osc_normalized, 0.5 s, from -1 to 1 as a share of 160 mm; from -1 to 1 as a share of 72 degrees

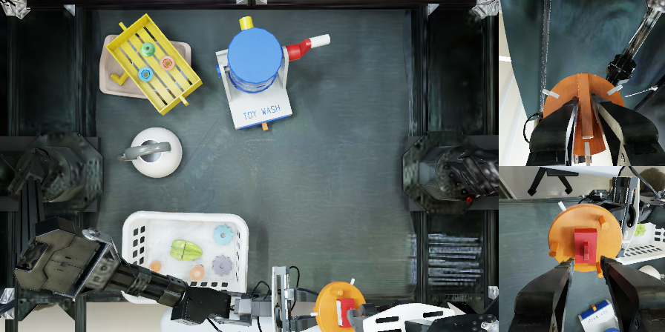R -221 -165 330, -26 33 -91, 6 94 33, 26. L -242 -138 256, 10 -95 28, 96 2 -26, 12. Camera 8 16 870, 1 -1 -100, 0 -100 1

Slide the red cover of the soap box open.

[-0.025, 0.033, -0.084, 0.002, 0.000, 0.001, 0.11, 0.000, 0.000, 0.000, 0.000, 0.000, 0.000, 1.00]
